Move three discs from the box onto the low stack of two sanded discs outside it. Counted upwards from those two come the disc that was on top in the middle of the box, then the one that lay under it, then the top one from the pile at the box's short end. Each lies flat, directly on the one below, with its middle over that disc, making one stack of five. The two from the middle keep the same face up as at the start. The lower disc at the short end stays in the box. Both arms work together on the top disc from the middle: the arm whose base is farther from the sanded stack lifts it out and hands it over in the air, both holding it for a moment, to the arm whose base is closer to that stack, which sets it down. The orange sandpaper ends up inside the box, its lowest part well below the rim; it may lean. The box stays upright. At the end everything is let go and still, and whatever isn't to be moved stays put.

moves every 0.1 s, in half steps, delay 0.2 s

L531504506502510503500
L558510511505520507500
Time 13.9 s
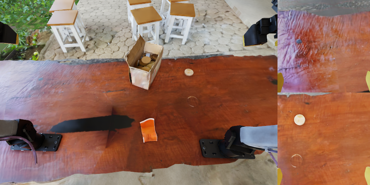C557 R601561336502588548600499498094 L379560344502587550600500497093

L573512515506526508500
L575508516511526509500
L570500517518524512500
L566496518518522512500
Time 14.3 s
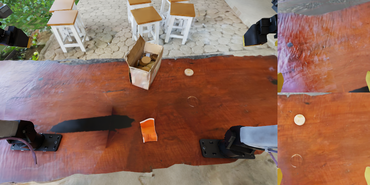C557 R601561336502588548600499498094 L389563345507588547598501483093

L567494519520522511500
L569496523520522511500
L561498521516520509500
L564498522516518509485
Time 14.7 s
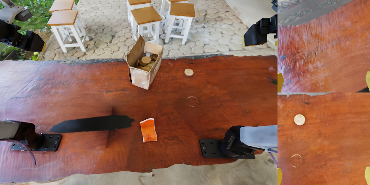C557 R601561336502588548600499498094 L402566347511586549594507466093

L567500527516518509485
L579508530514522510492
L582516534512522511485
L582516534512524511485
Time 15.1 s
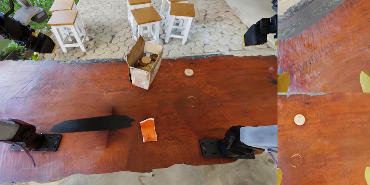C557 R601561336502588548600499498094 L414566348516584552587513453079

L576512533514524510493
L578510531515526511486
L580508532515528511486
L579506530515528511492
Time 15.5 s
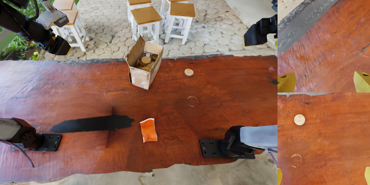C557 R601561336502588548600499498094 L427569350520584551579517441061

L583500532517528510500
L587490535520530508500
L587484535523528506500
L589484533522530504500
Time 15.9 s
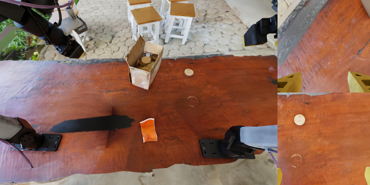C557 R601561336502588548600499498094 L440575352522585548567523430050

L590486535521530505500
L590486535519530506500
L593488533519530506500
L594492530519530506500
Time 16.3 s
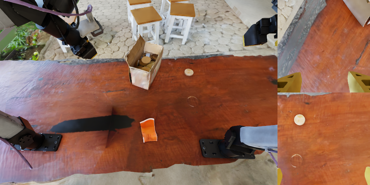C557 R601561336502588548600499498094 L453576355527583548554528421050

L595492529519530506500
L596492531519534506500
L598494529520536508500
L583492525516532506500
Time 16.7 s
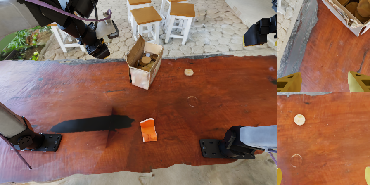C557 R601561336502588548600499498094 L466578358531583547540534415050

L588494522516532506500
L589496519515532507500
L586500516512532506500
L561504507509526506500
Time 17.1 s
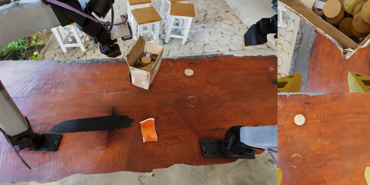C557 R601561336502588548600499498094 L479579362535581547525541412050

L546508503506522508500
L540504499503520508500
L549502500503520505500
L543510495502518506500
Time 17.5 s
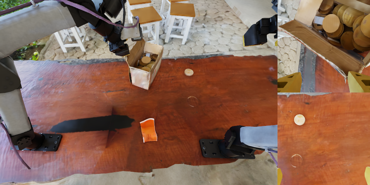C557 R601561336502588548600499498094 L488580364538579548514546412050

L535516491497516507500
L530514491497514507500
L529510492498514504500
L526512489498514504500
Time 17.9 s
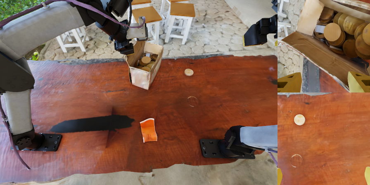C557 R601561336502588548600499498094 L493580366539579547508548413050

L528512488498514504500
L526510489498512504500
L522510490497510502500
L515512487495508503500
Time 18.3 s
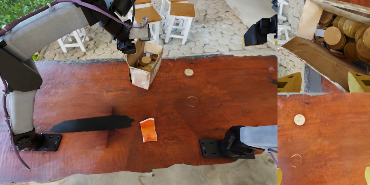C557 R601561336502588548600499498094 L495580366540579546504549413050

L513510486495506503500
L512508489497506502500
L512510489497506502500
L509510489497506502500
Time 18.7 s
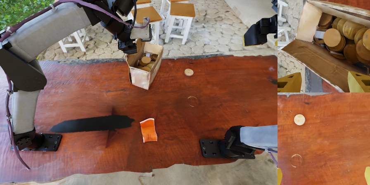C557 R601561336502588548600499498094 L496580366540579546502549413050

L507508493
L503502498
hold
hold
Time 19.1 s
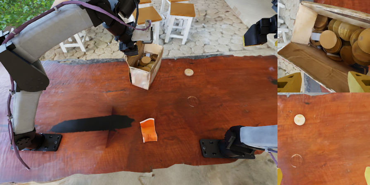C557 R601561336502588548600499498094 L498582365541580543499548412050

hold
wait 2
L516520516502500499495
L532540532504502499495
L532540532
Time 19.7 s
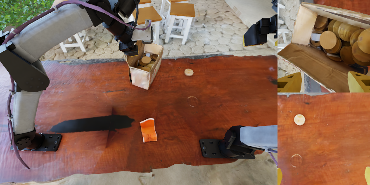C557 R601561336502588548600499498094 L498582365541580543499548412049

L537546540509502499495
L540540548513502494495
L538516544515502490500
L534518549516500491500
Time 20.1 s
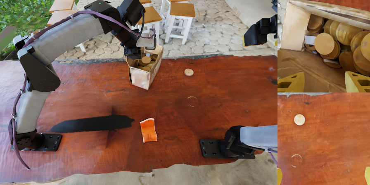C557 R601561336502588548600499498094 L502591368539582541496547412042

L530518550515498494500
L524508545515496494500
L517516542515494497500
L508516540513494498500
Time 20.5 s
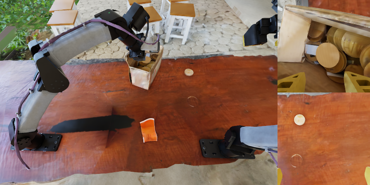C557 R601561336502588548600499498094 L507597372541580543494549413041

L507516546515492497500
L506512540513494498500
L505510538513492498500
L502506538513492498500
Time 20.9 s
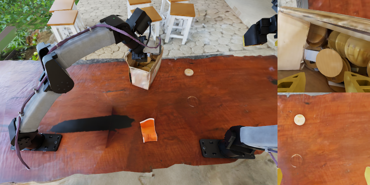C557 R601561336502588548600499498094 L509602374541580544494551414041

L501502540513492498500
L501502540513492498500
L501504540514492500500
L497506538513492501500
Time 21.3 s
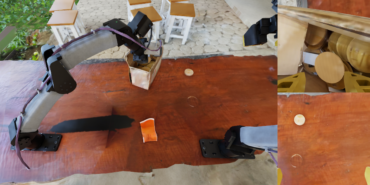C557 R601561336502588548600499498094 L510604375541579545494552415041

L496504537512492499500
L494498533512492499500
L492494530511492498500
L492492530511492498500
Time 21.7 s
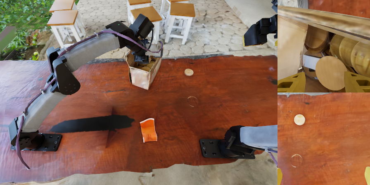C557 R601561336502588548600499498093 L511606377540579546493553416041

L490494528509492499500
L489492527509492499500
L488492528509492499500
L488494525507492500500
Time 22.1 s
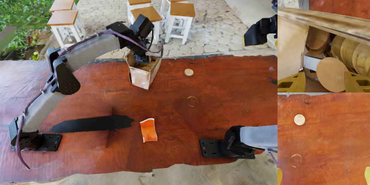C557 R601561336502588548600499498093 L512607378540578547494554416041

L488494518506494501500
L494490512
L499492503
L503494498
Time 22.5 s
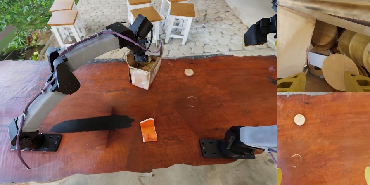C557 R601561336502588548600499498093 L510607381538577551496556417041

L503494498
L503494498
L503494498
L503494498
L502498496
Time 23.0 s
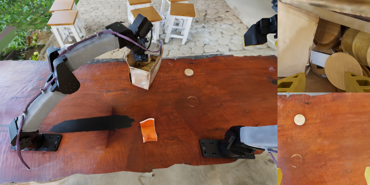C557 R601561336502588548600499498093 L510606381538577552497557418041

L501504494
L499506496
L499506496
L501506494
L499506496
L499506496
L499504498
L499504498
L499506498
L499510498
L502516499497498502500
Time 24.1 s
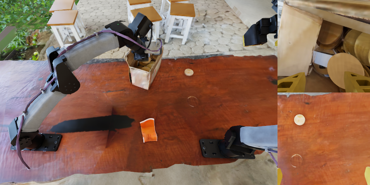C557 R601561336502588548600499498093 L510605381539576552497558418041

L502518499
L500520500
L497524499496498505500
L497526499496498505500
L497522499
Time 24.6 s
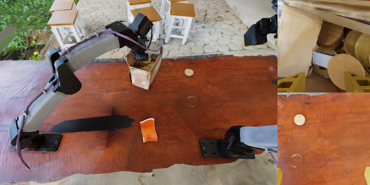C557 R601561336502588548600499498093 L510606382539576552497557418041

L496522498
L497522499
L497516499
L499508503
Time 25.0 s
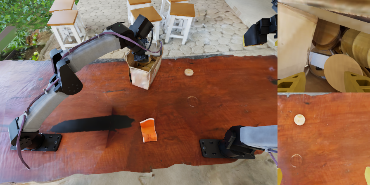C557 R601561336502588548600499498093 L510608381537577551496556417041

L499508503
L500500500500500500500
L500500500
L500498500
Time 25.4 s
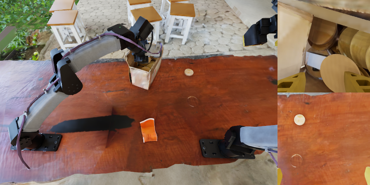C557 R601561336502588548600499498093 L510609381537578551496556417041

hold
L499508498
L498516497
L498518497
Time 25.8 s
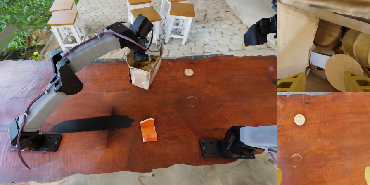C557 R601561336502588548600499498093 L510607382538577552497557418041

L496516498
L497516499
L499516498
L499512498
hold
L500496500
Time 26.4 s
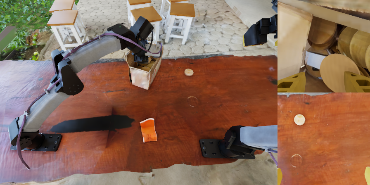C557 R601561336502588548600499498093 L510609381537578550496556417041

L500496500
L500502500502498499500
L500508500502496496500
L500510500
L502512499
L505512497499498498500
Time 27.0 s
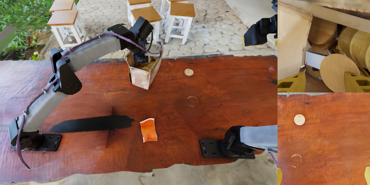C557 R601561336502588548600499498093 L510609381537578551496556417041

L507512495498500497500
L510512493494504495500
L513514491493508493500
L515514490490512490500
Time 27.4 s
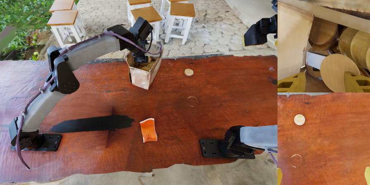C557 R601561336502588548600499498093 L510609381538577552496557418041

L519514485488516489500
L521512481485518489500
L520510479486518490500
L520504479487516492500
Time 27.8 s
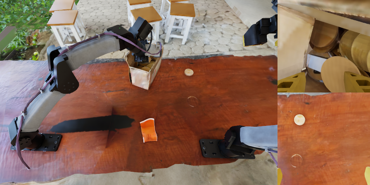C557 R601561336502588548600499498093 L511609382540576550496557418041

L517498479490514492500
L515500483491510494500
L510500486492508496500
L509498489495506496500
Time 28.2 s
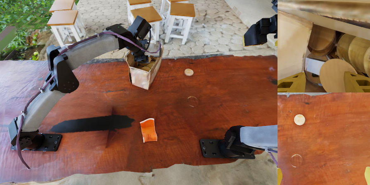C557 R601561336502588548600499498093 L512609381544577546494554416041

L508500490495506496500
L507498493495506496500
L507500493495506496500
L507498493496504498500
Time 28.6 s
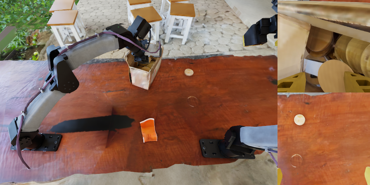C557 R601561336502588548600499498093 L512609380545577545494553415041

L504498495
L502498499
hold
hold
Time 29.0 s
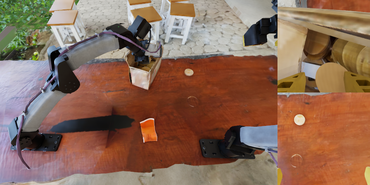C557 R601561336502588548600499498093 L513609379547578542492551414041

hold
L493492505509492503500
L487486509518484505500
L479490515517478510500
L473492521516474513500
L473500521511476512500
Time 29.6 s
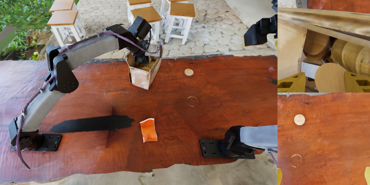C557 R601561336502588548600499498093 L513609379546577544493553415041

L476508521506480508500
L484518516503486505500
L487522514503488505500
L489526512503488505500
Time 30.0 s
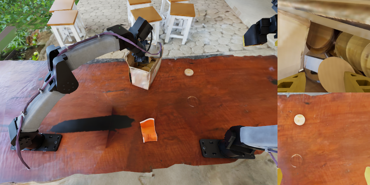C557 R601561336502588548600499498093 L511609380541577549495555417041

L489528512503488505500
L489530512503488505500
L491528511503490505500
L493530507501492504500
L493530505499494503500
L497530502497498499500
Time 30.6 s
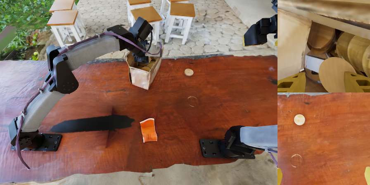C557 R601561336502588548600499498093 L511609381540577550496556417041

L500530500496502498500
L502530496493504497500
L506530491491510497500
L508532487488512496500
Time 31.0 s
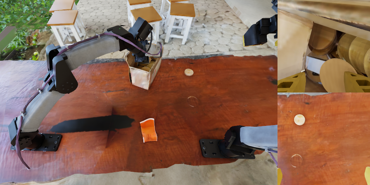C557 R601561336502588548600499498093 L512609381542576550496557418041

L510532486487514495500
L509530484488512496500
L507532485490510500500
L505532487493506500500
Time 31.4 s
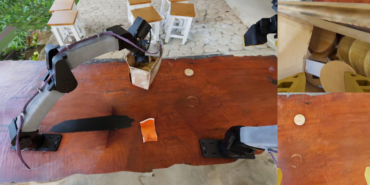C557 R601561336502588548600499498093 L513609381546576547495555417041

L502532489494504502500
L500532490494502502500
L499532491492502503500
L497532492492502503500
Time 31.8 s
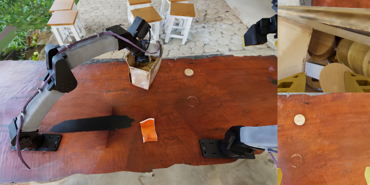C557 R601561336502588548600499498093 L513609381548575545494554416041

L497530492492502503500
R472504512500488500500 L498520489495502503500
R445508526502476499500 L496508488
R436510530502472499500 L496504488
R430514539503466501500 L493488486495498503500
R429516544503464501500 L489474484496496505500
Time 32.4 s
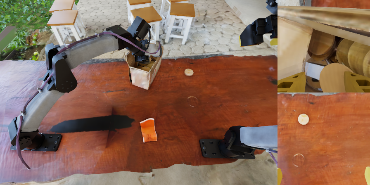C557 R596561337499588548600499505093 L513609381548575545494554416041

R441512541504468499500 L491470487
R432510542506468501488 L489456481501494502500
R426510544506468501488 L485452471499492503500
R418510547506466501494 L481442465499490503500
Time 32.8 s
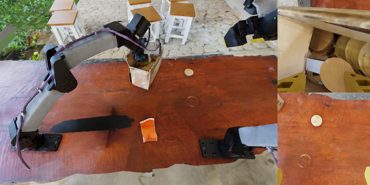C557 R586563342492588547598499520091 L512606379546577544493552415041

R413510550507464503484 L473416461501488502500
R413506550508462502484 L465388461503488498500
R416498548509464503491 L461372464505486497500
R415494549512462504491 L452364463507488495500
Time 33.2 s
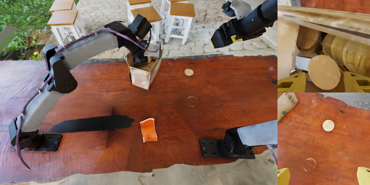C557 R575567347485589543593499536071 L510607374543581540491548413041

R415490549513462505491 L444368458504488495500
R415490546513462505495 L443374457504490495500
R411492547511460505500 L431390453504492495500
R408494549511460505500 L423408451502492496500
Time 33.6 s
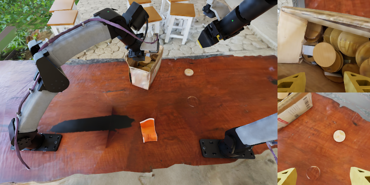C557 R563569353477588541586499551058 L505595369542582540492547412041

R410494545511460505500 L419424454502494496500
R407496545509460506500 L422426464506494491493
R406496543509460506500 L421432467506494488493
R406496543509462506500 L423434473507496485500
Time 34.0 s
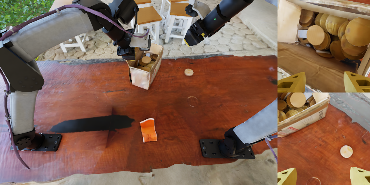C557 R551571359470588537576498565058 L494587361538585537491543410039

R410500535508460504500 L422432479507496483500
R417500531506460505500 L426436478509498484500
R428500526505462504500 L431440477509500484500
R444502514502470503500 L451446483510500486500
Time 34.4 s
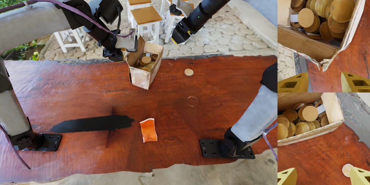C557 R539572366463587534564497577058 L481584354537586535492540409034

R449506504498472501500 L473454492510500486500
R453508499496474501500 L487462499511500488500
R453508499496474501500 L492468503509500489500
R459512494494478502500 L491468504510498490500
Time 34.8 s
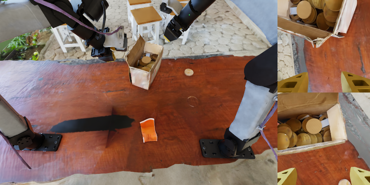C557 R531572371458585533554494584058 L474581351539586534493540409034

R465512492493480500500 L492462506510498490500
R469510490493482500500 L492462506510498490500
R468510493494482502500 L492464506510498490500
R470514489493484500500 L495472503509498492500
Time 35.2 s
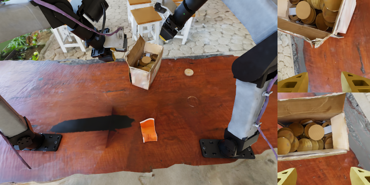C557 R527572373456585530547493588058 L474581351539585534493540409034

R470514489493484500500 L497488502505498497500
R472512488493486500500
R478512486493488500500 L501510502
R484512484491490501500 L501510502
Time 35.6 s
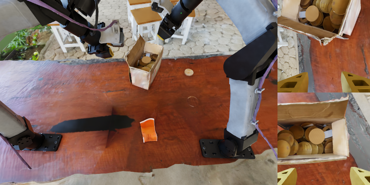C557 R524572374455584529544493590058 L473576351543582538495544411034

R486510483491490501500 L501510502
R487510485494492502500 L501508502
R488510486494492502500 L501508502
R489512488493494500500 L501508502
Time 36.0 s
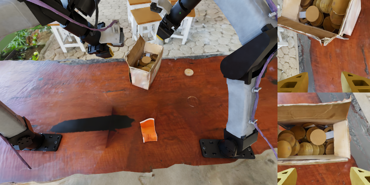C557 R523572374454585527542493591058 L473576351543582538495545411034

R490508490496494501500 L501508502
R494506495 L501508502
L500508500
L501508502
